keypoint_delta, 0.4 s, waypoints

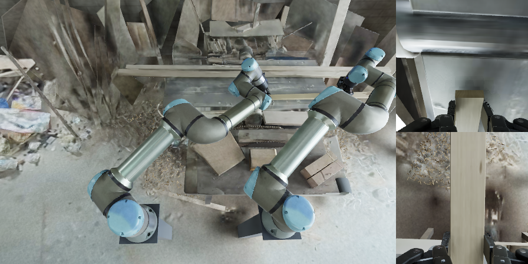R 858 1028 821, 0 100 -1, 3 -1 -100, 41. L 427 1021 807, 57 82 2, -3 0 100, 33. Camera 1047, 0 88 48, 100 0 0

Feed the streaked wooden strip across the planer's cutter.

R419481499500499488499500514 L418485498502499487501500513
